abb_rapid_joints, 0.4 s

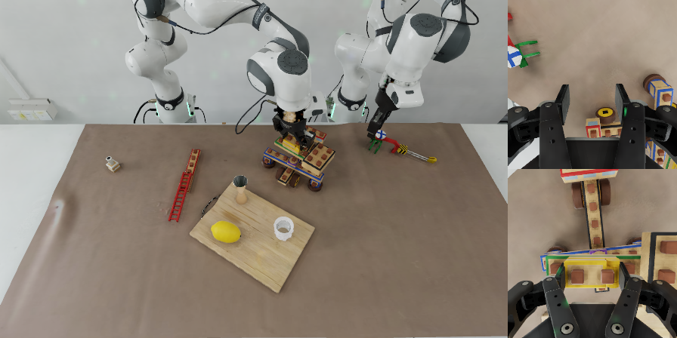R joints 45 16 2 -97 12 113 -98, 407 91 169, -15 13 -98, 63 78 0, 63. L joints -36 -30 20 -138 11 111 -70, 400 342 220, 0 0 -100, 77 -64 0, 49. Camera 1043 -50 897, -59 1 -81, 1 100 1
T_ROB_R: MoveAbsJ [44.7,16.4,1.5,-96.8,11.6,113.2,-98.4], vmax, fine, tool0;
T_ROB_R: g_MoveTo 63.3;
T_ROB_L: MoveAbsJ [-36.4,-29.6,20.2,-138.3,10.5,110.8,-69.9], vmax, fine, tool0;
T_ROB_L: g_MoveTo 49.2;

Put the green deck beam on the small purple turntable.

T_ROB_R: MoveAbsJ [44.5,24.1,2.0,-88.1,11.5,110.1,-104.5], vmax, fine, tool0;
T_ROB_R: g_MoveTo 23.5;
T_ROB_L: g_MoveTo 49.6;
